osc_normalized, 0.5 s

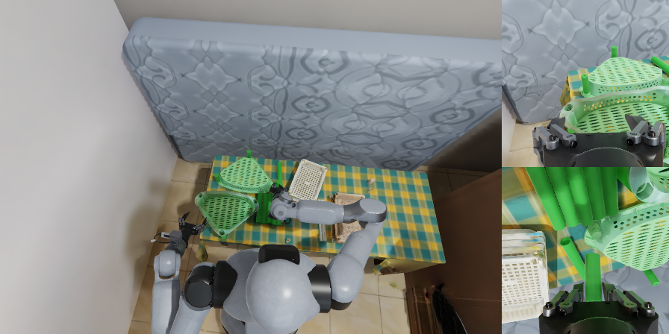R 493 -64 171, 68 0 -73, 25 94 22, 28. L 304 331 219, 80 -20 -56, -25 -97 -1, 90. Camera -3 55 1390, 44 2 -90, 3 -100 -1

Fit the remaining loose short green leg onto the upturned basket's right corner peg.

[0.160, 0.194, -0.117, -0.271, -0.264, 0.250, 1.00, 0.000, 0.000, 0.000, 0.000, 0.000, 0.000, -1.00]
